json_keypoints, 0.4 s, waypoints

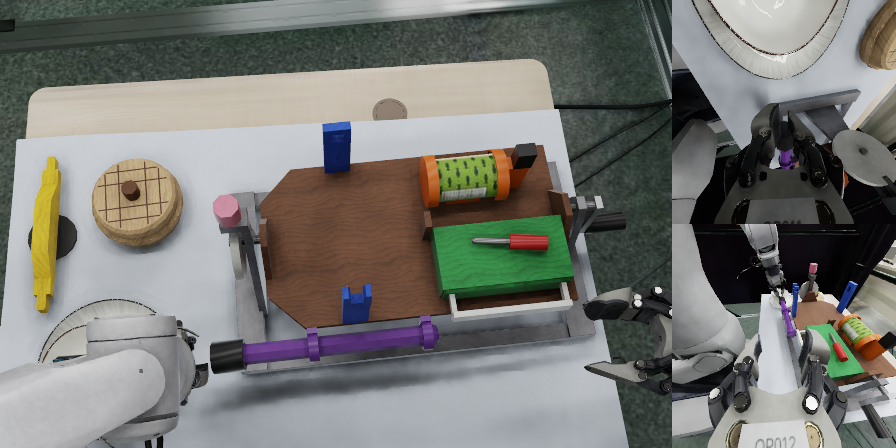R 299 -205 247, 13 99 -9, 99 -13 0, 55. L 336 226 105, 26 1 -97, 96 4 26, 8. Camera 129 62 1014, 37 -3 -93, -7 -100 0
{"right": {"points": [283.0, -323.2, 257.3, 261.4, -199.8, 246.9, 335.9, -209.6, 247.2]}, "left": {"points": [304.5, 225.1, 221.2, 349.2, 226.8, 108.9, 321.9, 225.6, 101.6]}}

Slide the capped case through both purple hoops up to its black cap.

{"right": {"points": [282.6, -323.4, 255.7, 261.4, -199.7, 246.9, 336.3, -209.9, 247.5]}, "left": {"points": [306.2, 181.1, 220.2, 350.6, 182.8, 107.8, 323.2, 181.6, 100.5]}}
